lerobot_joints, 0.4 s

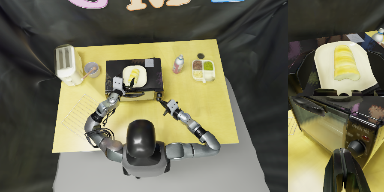R joints -13 -78 19 -31 65 1 11, 284 -104 180, 66 70 -27, 72 -69 -1, 0. L joints -65 60 -22 -16 -92 38 33, 399 91 289, 90 -38 -20, -37 -93 9, 76. Camera -22 -5 1149, 34 0 -94, -2 -100 -1
{"right_j1.pos": -13.4, "right_j2.pos": -77.8, "right_j3.pos": 19.1, "right_j4.pos": -30.9, "right_j5.pos": 64.8, "right_j6.pos": 1.4, "right_j7.pos": 10.6, "right_grip.pos": 0, "left_j1.pos": -65.1, "left_j2.pos": 59.7, "left_j3.pos": -21.9, "left_j4.pos": -16.3, "left_j5.pos": -92.4, "left_j6.pos": 38.4, "left_j7.pos": 33.5, "left_grip.pos": 93}

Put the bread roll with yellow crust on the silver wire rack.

{"right_j1.pos": -13.4, "right_j2.pos": -77.8, "right_j3.pos": 19.1, "right_j4.pos": -30.9, "right_j5.pos": 64.8, "right_j6.pos": 1.4, "right_j7.pos": 10.6, "right_grip.pos": 0, "left_j1.pos": -79.1, "left_j2.pos": 60.3, "left_j3.pos": -33.5, "left_j4.pos": -12.6, "left_j5.pos": -102.3, "left_j6.pos": 42.4, "left_j7.pos": 42.7, "left_grip.pos": 93}
